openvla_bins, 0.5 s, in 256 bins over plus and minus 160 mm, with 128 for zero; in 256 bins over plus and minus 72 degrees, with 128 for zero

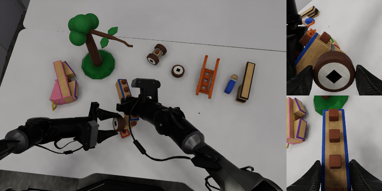R -45 18 755, -51 -20 84, 85 1 52, 31. L -90 90 736, 86 -1 51, -15 95 28, 51. Camera 870, 0 -35 -94

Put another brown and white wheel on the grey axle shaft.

123 126 122 128 125 129 49 131 129 130 127 128 129 102
